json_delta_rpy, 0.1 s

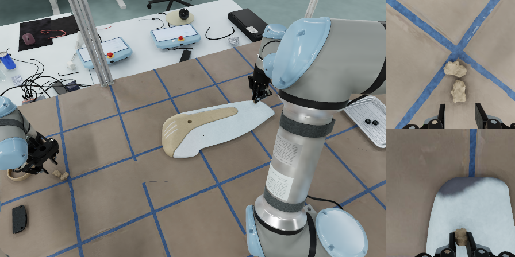R 575 -560 70, -1 0 -100, -100 -1 1, 17. L 606 287 42, 0 0 -100, -62 79 0, 39. Camera -3 1 828, 56 -26 -79, -41 -91 0

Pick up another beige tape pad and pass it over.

{"right": {"position": {"x": -7.2, "y": -15.3, "z": 0.6}, "rotation": {"roll": -1.1, "pitch": -0.1, "yaw": 0.0}, "grip": 0.00}, "left": {"position": {"x": -0.1, "y": 0.1, "z": -2.6}}}
